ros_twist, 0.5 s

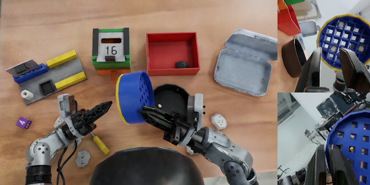R 197 2 201, 45 87 18, 72 -23 -66, 5. L 235 90 103, 48 -83 30, -35 13 93, 24. Camera 113 16 689, 25 -1 -97, -4 -100 0

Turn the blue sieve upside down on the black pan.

right_twist: {linear: {x: -0.007, y: -0.013, z: -0.014}, angular: {x: -0.21, y: -0.10, z: 0.13}}
right_gripper: {position: 0.000}
left_twist: {linear: {x: -0.035, y: 0.039, z: 0.007}, angular: {x: 0.16, y: -0.19, z: -0.03}}
left_gripper: {position: 0.024}
